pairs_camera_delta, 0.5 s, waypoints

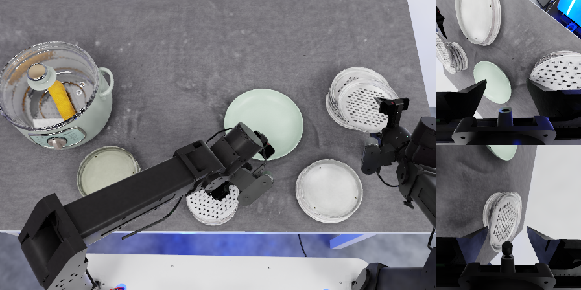R 374 -67 878, -13 -58 80, -10 -80 -60, 86. L 65 46 836, 40 5 92, -70 67 27, 87. Camera 884, -2 -37 -93

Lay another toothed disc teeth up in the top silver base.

R: position x=-1 y=-11 z=-27 rotation rx=-0.3 ry=+0.2 rz=+0.2 grip=-86 | L: position x=-21 y=+14 z=-6 rotation rx=+0.0 ry=+0.0 rz=+0.0 grip=+1
